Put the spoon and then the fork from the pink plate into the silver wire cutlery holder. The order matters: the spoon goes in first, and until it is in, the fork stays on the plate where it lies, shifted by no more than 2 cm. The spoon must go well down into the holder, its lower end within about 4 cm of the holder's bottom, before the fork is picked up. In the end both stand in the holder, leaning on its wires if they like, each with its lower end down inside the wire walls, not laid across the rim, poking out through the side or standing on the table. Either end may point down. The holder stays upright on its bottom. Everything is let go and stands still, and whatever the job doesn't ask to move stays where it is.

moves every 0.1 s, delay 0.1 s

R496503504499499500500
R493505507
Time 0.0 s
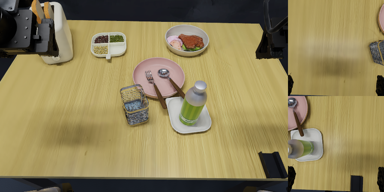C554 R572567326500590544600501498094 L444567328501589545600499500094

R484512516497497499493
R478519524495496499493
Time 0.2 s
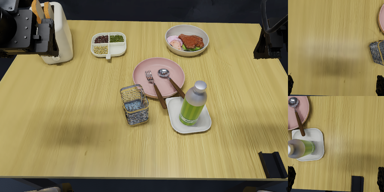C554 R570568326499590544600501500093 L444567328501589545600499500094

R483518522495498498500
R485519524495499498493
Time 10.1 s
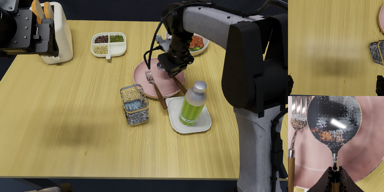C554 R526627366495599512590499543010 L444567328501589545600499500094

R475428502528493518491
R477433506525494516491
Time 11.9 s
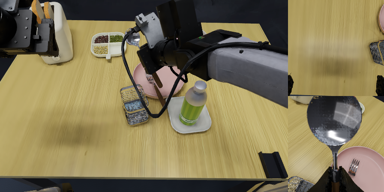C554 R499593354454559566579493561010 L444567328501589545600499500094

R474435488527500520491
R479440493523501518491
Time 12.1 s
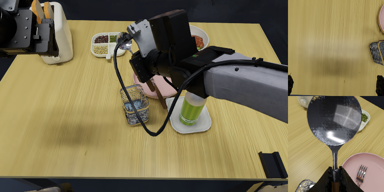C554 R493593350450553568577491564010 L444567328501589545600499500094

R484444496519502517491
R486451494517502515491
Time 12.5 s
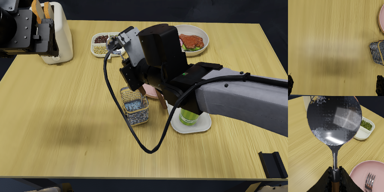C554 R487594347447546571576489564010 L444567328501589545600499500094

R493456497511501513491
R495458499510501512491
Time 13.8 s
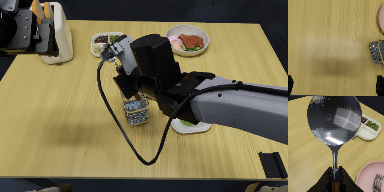C554 R484595343445545570575489565010 L444567328501589545600499500094

R498467501507500509491
R499475501506500506491
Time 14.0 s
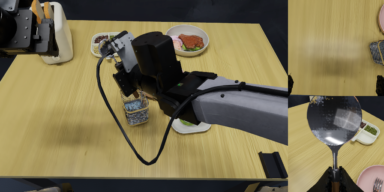C554 R484591343444540572576490565010 L444567328501589545600499500094

R499487501503500503491
R499497501
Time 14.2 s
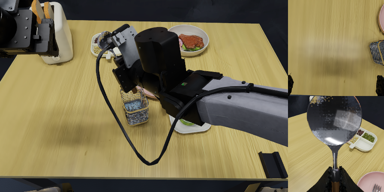C554 R483586343442535573576491564010 L444567328501589545600499500094

hold
hold
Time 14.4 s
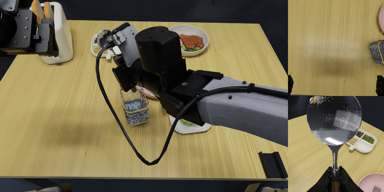C554 R483586343442535574576491564010 L444567328501589545600499500094

R498504502501500500491
R496507504502500502491
R497522504503500502491
R498540503502500502491
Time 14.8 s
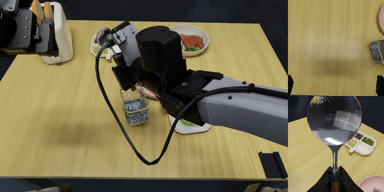C554 R483584344441531575576491564010 L444567328501589545600499500094

R501556501
R503555500
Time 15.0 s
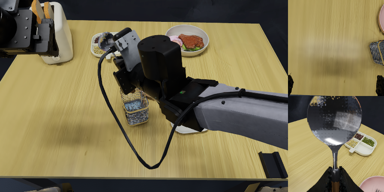C554 R483591344441531575576491564010 L444567328501589545600499500094

R503542500
R502530500501500501491
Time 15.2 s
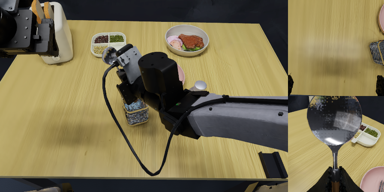C554 R484600343442533574576491564010 L444567328501589545600499500094

R502525501
R503524500
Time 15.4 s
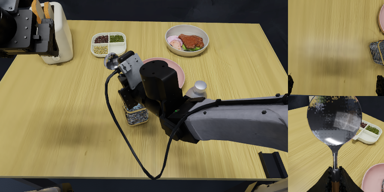C554 R484604343441532575576491564010 L444567328501589545600499500094

R504526500499500499491
R503525499
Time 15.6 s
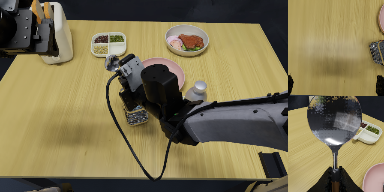C554 R484606343441530575576491564010 L444567328501589545600499500094

R503521500
R503520499497499498491
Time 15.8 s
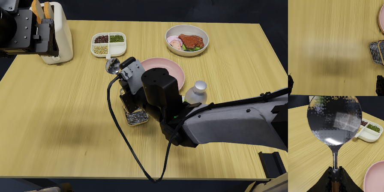C554 R485607342441530575576491564010 L444567328501589545600499500094

R503522498497499497491
R503524497496499496491
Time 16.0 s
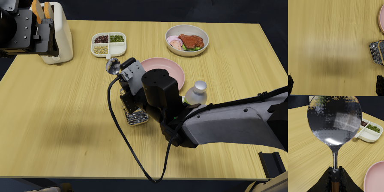C554 R485608342441530575576491564010 L444567328501589545600499500094

R504527497495499496491
R504526497495499496491
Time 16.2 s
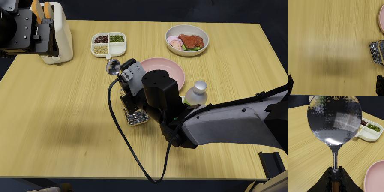C554 R485609342441530575576491564010 L444567328501589545600499500094

R503523497496499496491
R503520498496499497491
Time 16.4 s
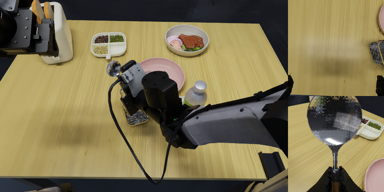C554 R485610342441531575576491564010 L444567328501589545600499500094

R503518498496499497491
R503518498496499497491
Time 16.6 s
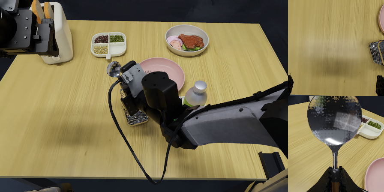C554 R485610342441531575576491564010 L444567328501589545600499500094

R503518498496499497491
R502516498497499497491
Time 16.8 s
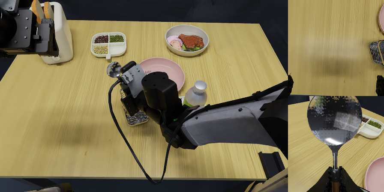C554 R485611342442532574576491564010 L444567328501589545600499500094

R502511499
R501504500
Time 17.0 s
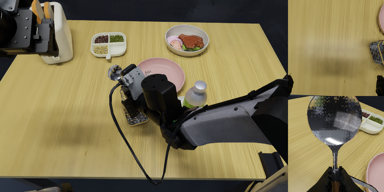C554 R486614341442535574576491564010 L444567328501589545600499500094

hold
hold
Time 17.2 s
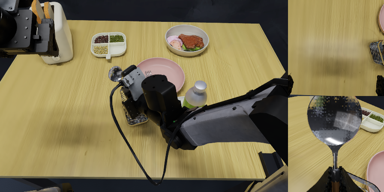C554 R486615341442535574576491564010 L444567328501589545600499500094

hold
hold
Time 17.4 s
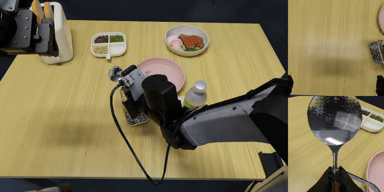C554 R486615341442535573576491564010 L444567328501589545600499500094

R500500500500500500519
R500500500500500500519
R500500500500500500516
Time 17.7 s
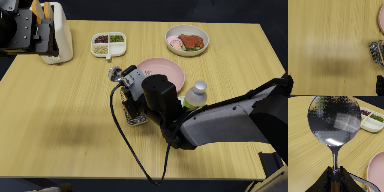C554 R486615341442535573576491564020 L444567328501589545600499500094

hold
hold
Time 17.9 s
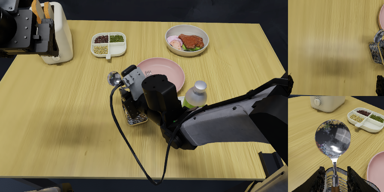C554 R486615341442535573576491564028 L444567328501589545600499500094

hold
R503499497
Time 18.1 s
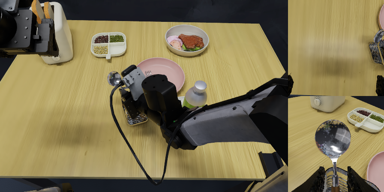C554 R486615341442535573576491564028 L444567328501589545600499500094

R506497494
R512492488498501499500
R516483485496502498500
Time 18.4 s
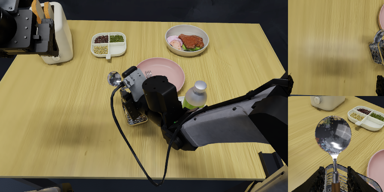C554 R487615341442536573576491565028 L444567328501589545600499500094

R521476486491505496500
R523475488486507494500
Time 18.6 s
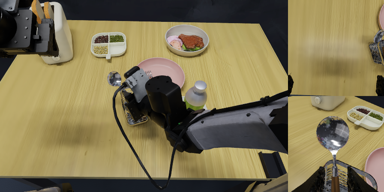C554 R489612338442536573576491565028 L444567328501589545600499500094

R525482496480509491500
R525484504476511489500
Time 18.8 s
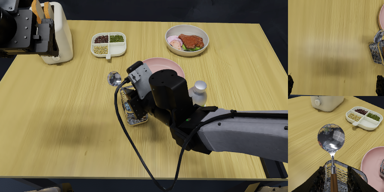C554 R491607337444540572577493564028 L444567328501589545600499500094

R527491509474512488500
R528497508472512487500
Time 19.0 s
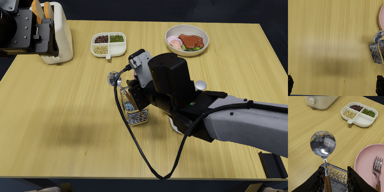C554 R493602340449548571580496560028 L444567328501589545600499500094

R528505509471511487505
R526513510469510487505
